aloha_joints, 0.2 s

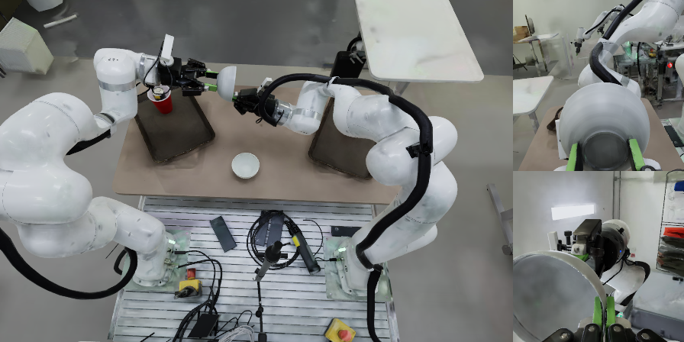R joints 21 13 13 -126 129 94 -57, 435 123 323, 0 91 41, 0 41 -91, 4. L joints -21 -22 19 -134 -76 100 113, 435 164 384, 1 -98 -17, -100 -1 0, 45. Camera -208 14 1062, 44 0 -90, 4 -100 2
[-0.366, -0.384, 0.323, -2.345, -1.326, 1.745, 1.971, 0.52, 0.366, 0.228, 0.235, -2.194, 2.260, 1.645, -1.001, 0.05]

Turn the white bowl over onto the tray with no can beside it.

[-0.370, -0.376, 0.314, -2.344, -1.332, 1.748, 1.976, 0.06, 0.372, 0.234, 0.239, -2.188, 2.264, 1.649, -1.006, 0.35]
